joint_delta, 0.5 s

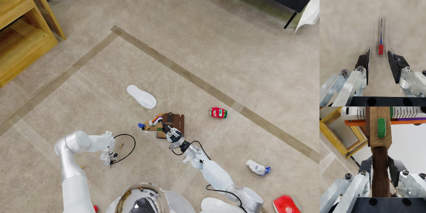R joints -41 47 -29 77 -29 37 40, 510 -73 360, 63 72 29, 25 -53 81, 24. L joints -19 -70 126 -65 33 -30 9, 382 267 16, -16 3 -99, 17 99 0, 29. Camera 80 -30 1531, 43 -2 -90, -1 -100 2

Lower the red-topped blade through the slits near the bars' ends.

R500500500500500500500476 L503498502506498498498471
